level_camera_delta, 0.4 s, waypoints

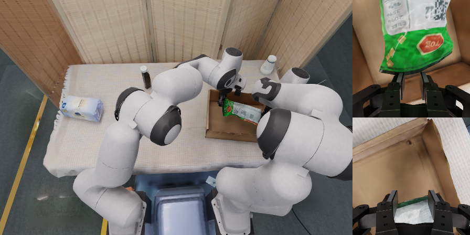R 446 947 503, -8 99 -6, -48 -9 -87, 40. L 244 949 598, 3 99 -11, -39 -9 -92, 21. Camera 1108, 0 88 47, 100 0 0

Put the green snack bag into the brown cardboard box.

R503504508499496502499 L526505508500500501499
